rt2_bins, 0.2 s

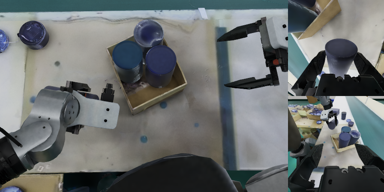R 217 -195 194, 23 88 -40, 96 -27 -3, 81. L 255 84 82, 17 -14 -98, -84 50 -22, 63. Camera 98 9 717, 21 -8 -97, -35 -94 0

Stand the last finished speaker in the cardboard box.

0 128 128 128 128 128 128 2 128 128 141 105 127 144 108
